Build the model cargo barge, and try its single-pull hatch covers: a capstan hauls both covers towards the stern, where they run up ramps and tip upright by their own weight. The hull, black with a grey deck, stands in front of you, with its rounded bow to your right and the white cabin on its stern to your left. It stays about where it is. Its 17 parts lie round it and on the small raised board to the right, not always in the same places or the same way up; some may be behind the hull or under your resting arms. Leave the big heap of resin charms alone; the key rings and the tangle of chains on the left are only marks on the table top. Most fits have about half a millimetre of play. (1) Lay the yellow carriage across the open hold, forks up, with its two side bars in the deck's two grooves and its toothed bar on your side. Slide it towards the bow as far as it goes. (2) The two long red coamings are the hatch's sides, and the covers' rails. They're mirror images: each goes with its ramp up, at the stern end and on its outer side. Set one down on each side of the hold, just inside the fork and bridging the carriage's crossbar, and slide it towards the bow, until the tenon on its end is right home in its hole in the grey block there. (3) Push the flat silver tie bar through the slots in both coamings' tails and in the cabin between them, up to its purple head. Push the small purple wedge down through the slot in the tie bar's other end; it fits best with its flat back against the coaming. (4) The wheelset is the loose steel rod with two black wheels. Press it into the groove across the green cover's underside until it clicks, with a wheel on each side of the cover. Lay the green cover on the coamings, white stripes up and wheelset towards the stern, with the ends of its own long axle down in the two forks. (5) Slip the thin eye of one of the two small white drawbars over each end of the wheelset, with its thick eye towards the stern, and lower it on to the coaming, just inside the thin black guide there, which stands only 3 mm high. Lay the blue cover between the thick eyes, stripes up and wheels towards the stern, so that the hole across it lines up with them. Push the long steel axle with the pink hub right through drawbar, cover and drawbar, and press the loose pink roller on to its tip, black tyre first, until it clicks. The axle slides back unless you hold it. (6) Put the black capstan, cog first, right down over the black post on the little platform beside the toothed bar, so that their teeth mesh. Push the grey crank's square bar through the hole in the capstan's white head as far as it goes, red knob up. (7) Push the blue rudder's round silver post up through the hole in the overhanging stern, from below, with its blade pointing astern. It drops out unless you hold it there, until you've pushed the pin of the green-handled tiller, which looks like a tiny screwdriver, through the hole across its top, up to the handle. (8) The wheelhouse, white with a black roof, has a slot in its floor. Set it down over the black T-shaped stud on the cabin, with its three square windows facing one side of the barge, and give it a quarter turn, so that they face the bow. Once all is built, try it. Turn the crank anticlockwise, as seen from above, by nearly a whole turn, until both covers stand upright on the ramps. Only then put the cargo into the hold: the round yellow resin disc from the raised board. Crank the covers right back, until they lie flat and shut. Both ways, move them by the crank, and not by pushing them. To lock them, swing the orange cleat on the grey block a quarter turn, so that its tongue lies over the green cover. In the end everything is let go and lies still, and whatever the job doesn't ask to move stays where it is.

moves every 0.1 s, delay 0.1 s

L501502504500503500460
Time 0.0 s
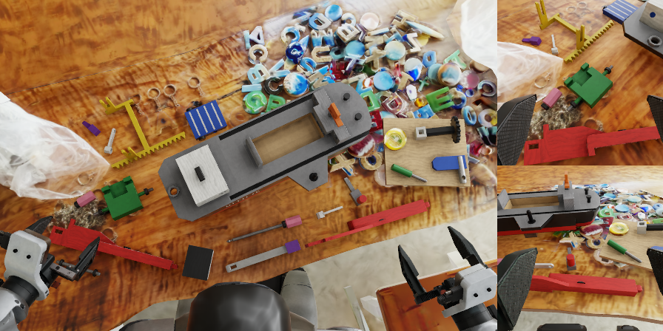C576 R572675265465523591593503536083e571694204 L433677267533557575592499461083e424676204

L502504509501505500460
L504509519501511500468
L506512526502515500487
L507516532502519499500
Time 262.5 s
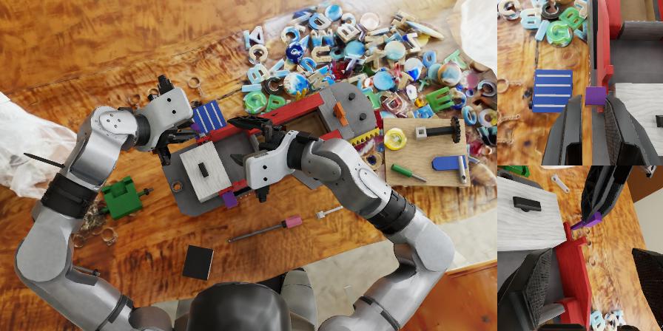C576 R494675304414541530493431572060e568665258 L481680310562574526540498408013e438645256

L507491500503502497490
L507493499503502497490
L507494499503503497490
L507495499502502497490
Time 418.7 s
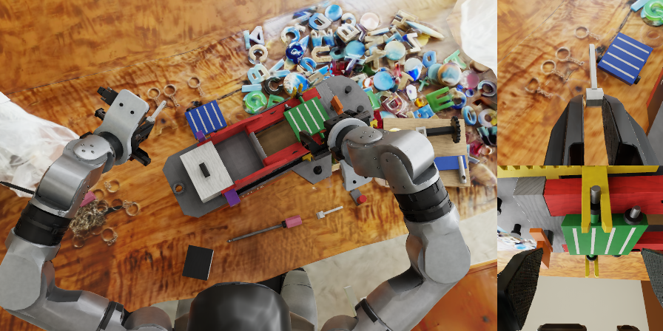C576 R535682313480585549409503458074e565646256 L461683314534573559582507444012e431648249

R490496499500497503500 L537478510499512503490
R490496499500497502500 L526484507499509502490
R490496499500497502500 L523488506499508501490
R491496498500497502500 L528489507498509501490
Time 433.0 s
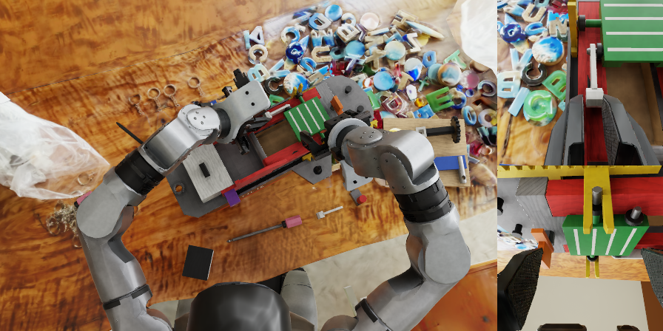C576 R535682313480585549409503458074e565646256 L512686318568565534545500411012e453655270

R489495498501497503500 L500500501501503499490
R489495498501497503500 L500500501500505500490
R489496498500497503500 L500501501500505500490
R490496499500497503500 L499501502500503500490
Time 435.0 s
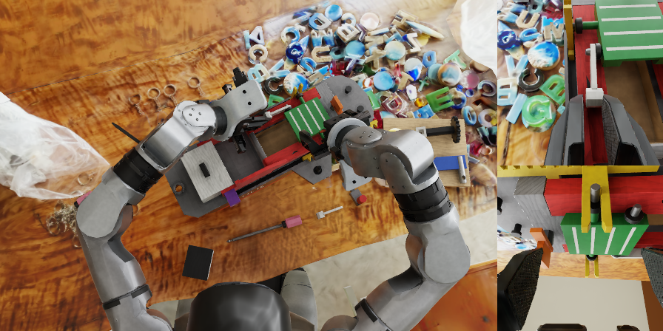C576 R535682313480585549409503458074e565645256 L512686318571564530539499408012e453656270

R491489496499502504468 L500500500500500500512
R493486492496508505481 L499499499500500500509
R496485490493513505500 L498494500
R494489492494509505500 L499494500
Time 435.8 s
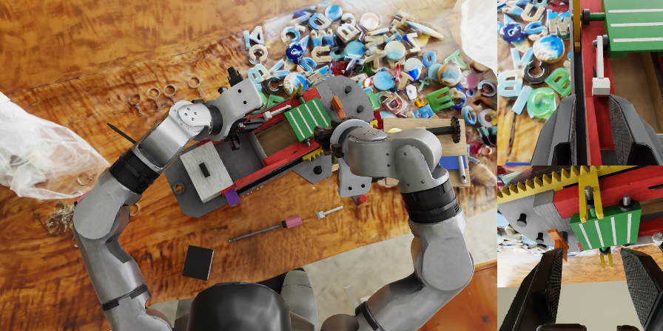C576 R538676309489589545401496484042e564640254 L509685318569565531541500409022e451655269

R493497491495507504500 L494484495
R492495491495508505500 L492481494500501497500
R492496491496508505500 L493482494500501497500
R492496492496507505500 L493484492500502497500
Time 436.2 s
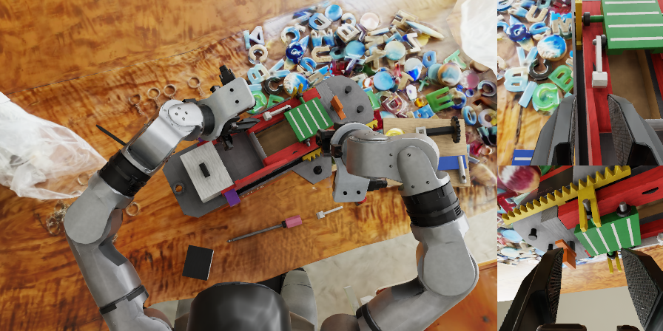C576 R539676306493591541400494496042e564639252 L506681317570565530541499409022e449653267

R491496493497505505500 L492485491500502497500
R491496494497505504500 L490485490500502496500
R491496494497504504500 L490484490500502496500
R491496494497504504500 L492485489499503496500
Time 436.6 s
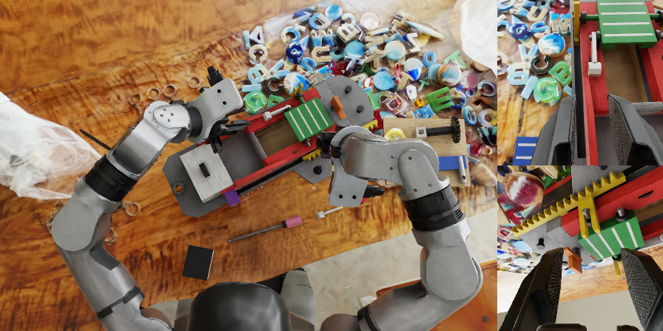C576 R539676304495592538400492504042e565638251 L502678314571564529540497408022e445652265

R491496494498505504500 L492485490499502497500
R491496496499503504500 L495488492500502497500
R491497496499503504500 L493490492
R491497496498503504500 L491491491
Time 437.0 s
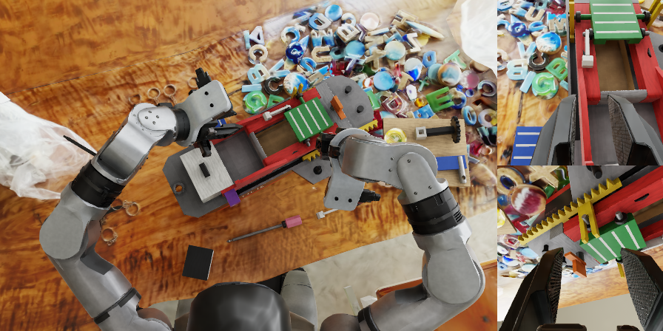C576 R539676302495593536401491511042e565638250 L499675312572563527539495408022e442651263

R491497495498504504500 L489492489
R491497496498504504500 L489492488
R492497496498504504500 L490493487500502497500
R492497496498504504500 L489493488500501497500e488504491
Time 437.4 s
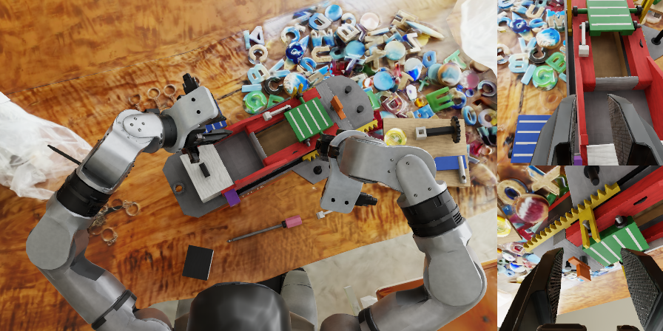C576 R539676301496594533402490518042e566637250 L494674308573563528539495408022e438651259

R492497495498504504500 L490493489500502497500
R491497496499502503500 L493493491
R492497496499503503500 L491495493502501499500
R492498496499503503500e497492496 L490499491502500500500
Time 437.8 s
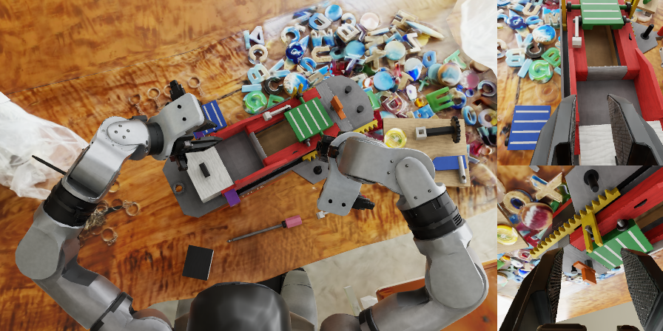C576 R539676299497595531403490523042e566637249 L490673305574561526538494408022e435652256

R492498495498504504500e497491495 L488500490
R493500495497505503500 L488500489502500501500
R493502495497506504500 L489500489
R493500495498506504500 L489501489502501501500
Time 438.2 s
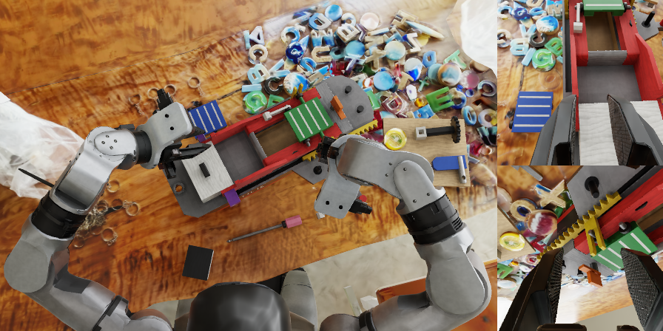C576 R539677298498596529405489531042e566635248 L485674302572563529540496408022e431652252

R492499496498504503500 L492500491
R493500493497507503500 L491501492502501501500
R493501491496511504500 L490503491502500501500
R493502490496511504500 L490504492
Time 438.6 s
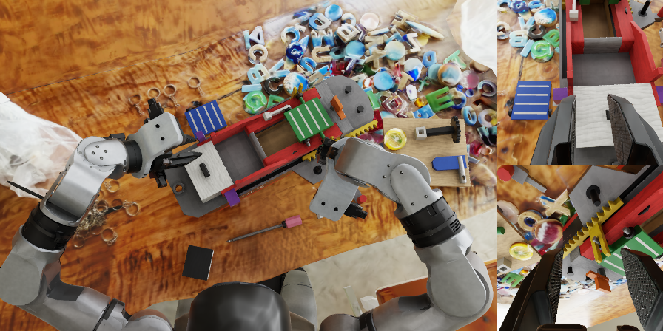C576 R539678295499597525409489540042e566635247 L481675299571564529540498408022e429652248

R494505489495513504500 L495502495
R494506487494515504500 L500499498
R494505490495512504500e497492494
R494506490496512504500e497492495
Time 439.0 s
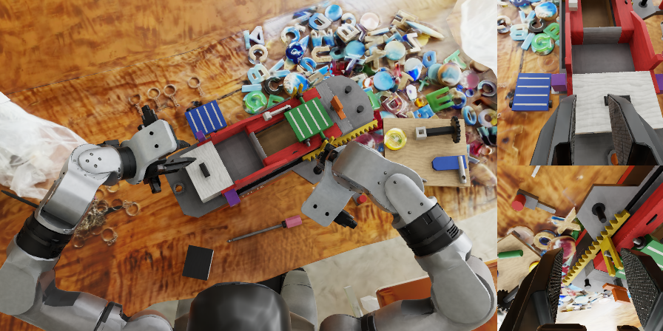C576 R539680291501598519417490555042e567634245 L480675298571564530539499408022e428652246

R495509489495514504500
R496510489495513503500
R495509490496513503500
R495509491496513503500
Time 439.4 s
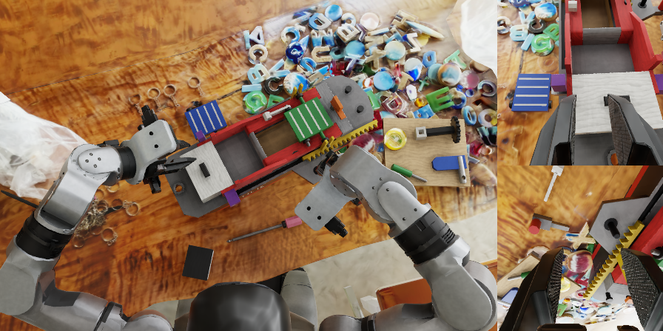C576 R539683287501599512427492568042e567633243 L480675298571563530539499408022e428652246

R496510491496514503500
R496510491496513503500
R496511490497513503500
R496511490497513503500
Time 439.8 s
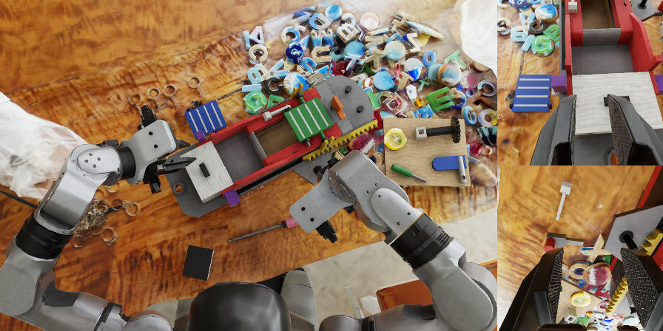C576 R539687283500600506439495579042e567633243 L480675298572563530539499408022e428652246

R497507494498510502500
R497508495499509501500
R497509496499508501500
R497510494498508501500
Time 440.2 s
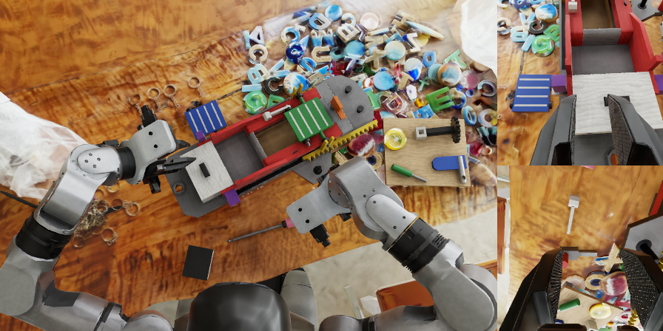C576 R539691280500600503449497586042e567633243 L480675298572563530539499408022e428652246

R497510495498508502500
R497509495499507501500
R498509496499506501500
R498508498500505501500
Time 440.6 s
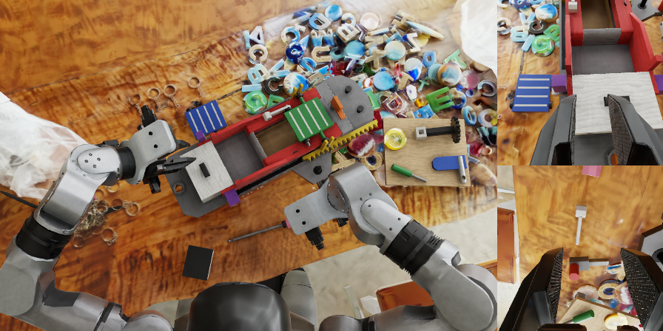C576 R539694278499600500456499590042e567633243 L480675298572563530539499408022e428652246

R498508499500504501500
R498508499500503501500
R498507499500503501500
R498506499
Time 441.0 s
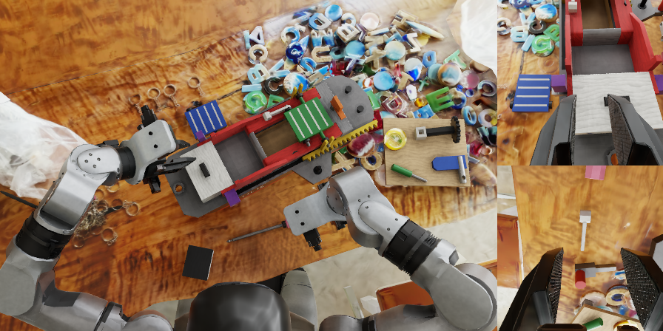C576 R539696277498600499460500591042e567634243 L480675298572563530539499408022e428652246

R498505500500503500500
R498505500
R498505500500502500500
R498505500
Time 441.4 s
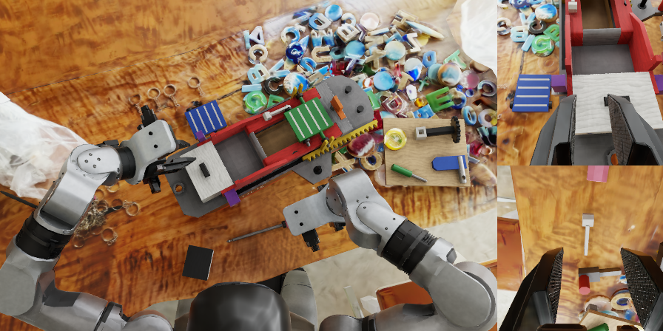C576 R539698276497600499462500593042e567634244 L480675298572563530539499408022e428652246

R498505500500501500500
R498505501
R498505501
R498505501
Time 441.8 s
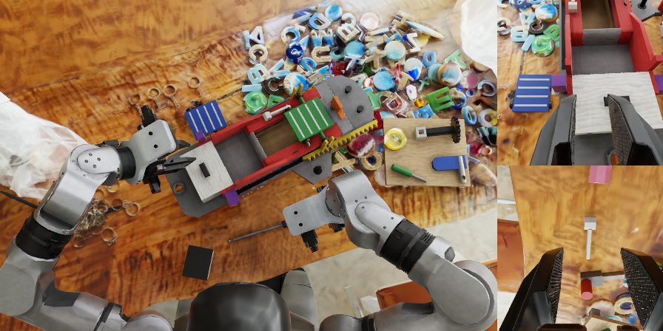C576 R539700276497600498463501593042e567634244 L480675298572563530539499408022e428652246

R498505501501501500500
R498505501
R498504501
R498503501
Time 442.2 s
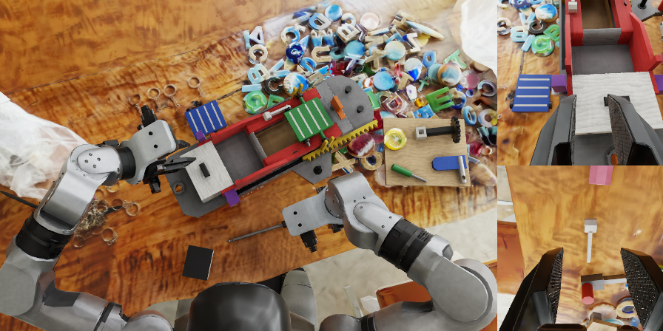C576 R539701276497600498464501593042e567635245 L480675298572563530539499408022e428652246

R498502501
R498501501
R498501501
R499501501
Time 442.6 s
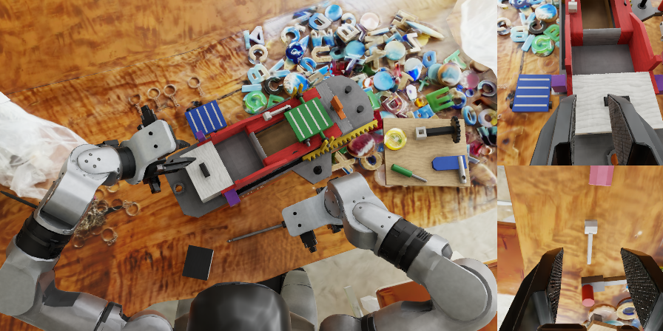C576 R539702275497600498464501593042e567635245 L480675298572563530539499408022e428652246

R499501501
R498500501
R498500502
R498500502
R498500502
R498500502
R498500502
R498500502
R498500502
R498500502
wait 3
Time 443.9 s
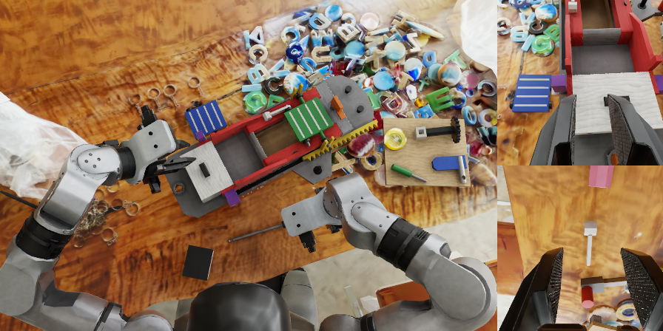C576 R539702276497600498464501593042e567635246 L480675298572563530539499408022e428652246

hold
R500502501
R500505501
R500508500
R500510500
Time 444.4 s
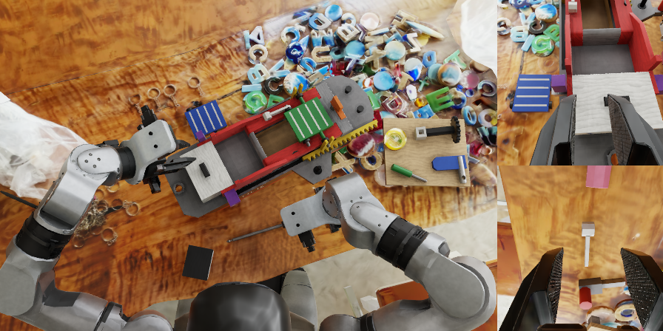C576 R539703276497600499464500593042e566635246 L480675298572563530539499408022e428652246

R499510499
R499510499
R500506499
R500506498
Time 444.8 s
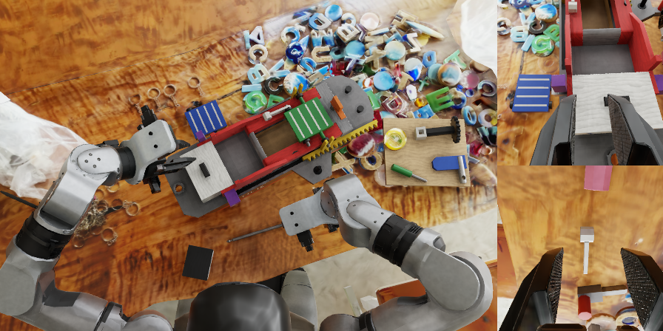C576 R538706276497600499464500593042e566636248 L480675298572563530539499408022e428652246

R500506498
R500507498
R500507499499500501500
R500506498
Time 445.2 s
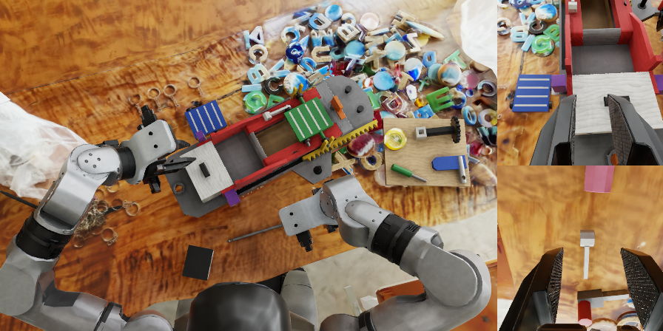C576 R538708276497600499464500593042e566636249 L480675298572563530539499408022e428652246

R500506499
R500505499
R500506499
R500506499
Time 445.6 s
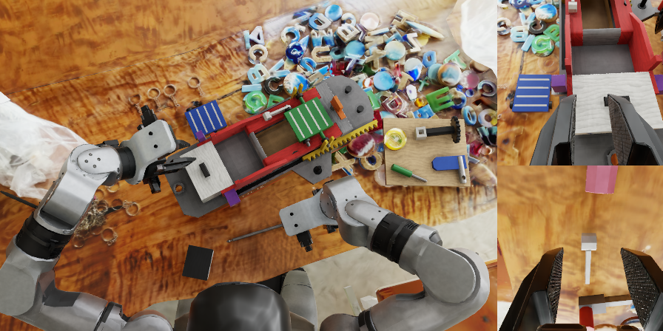C576 R538710276497600499465500594042e566637249 L480675298572563530539499408022e428652246

R500506499
R500505499
R500505499
R500504499
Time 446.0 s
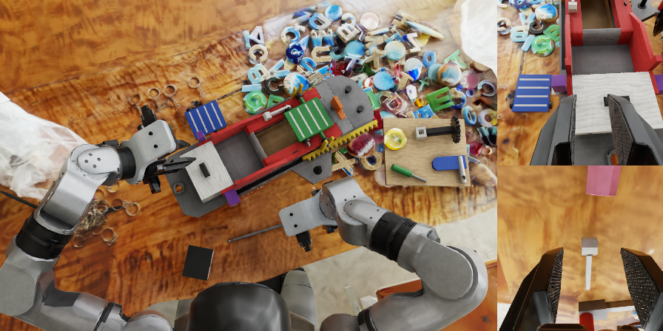C576 R538711276496600499465500594042e565638250 L480675298572563530539499408022e428652246

R500504499
R500504499
R500503499
R500502499
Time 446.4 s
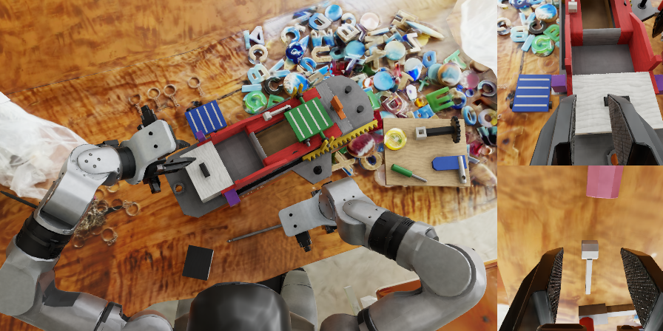C576 R538712276496600499465500594042e565638251 L480675298572563530539499408022e428652246

hold
hold
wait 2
R500501499499500500460
R500501499500500500460
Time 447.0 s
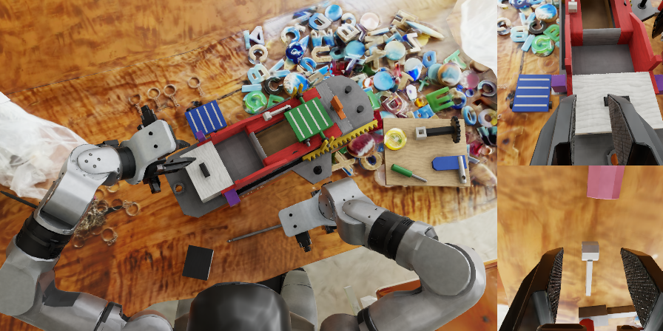C576 R538713276496600498465500594027e565638251 L480675298572563530539499408022e428652246

R500500499500500500473
R500500499500500500489
R500500499500499500489
R500500499500499500489
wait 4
